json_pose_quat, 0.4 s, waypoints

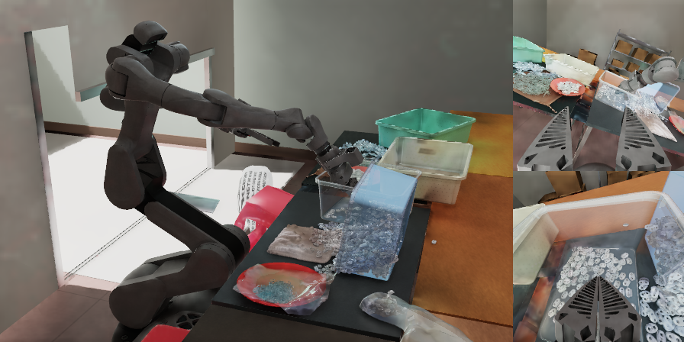R 744 89 47, 60 15 -79, -2 -98 -20, 0. L 359 247 179, 94 -3 -35, 10 -94 33, 119. Camera 1012 -1729 827, -32 88 -34, 94 34 0
{"right": {"position": [0.744, 0.089, 0.047], "rotation": [0.090, -0.945, 0.040, -0.312], "gripper": 0.000}, "left": {"position": [0.359, 0.247, 0.179], "rotation": [0.111, 0.810, 0.136, 0.559], "gripper": 0.119}}

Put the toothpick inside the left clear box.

{"right": {"position": [0.744, 0.089, 0.045], "rotation": [0.089, -0.945, 0.037, -0.312]}}
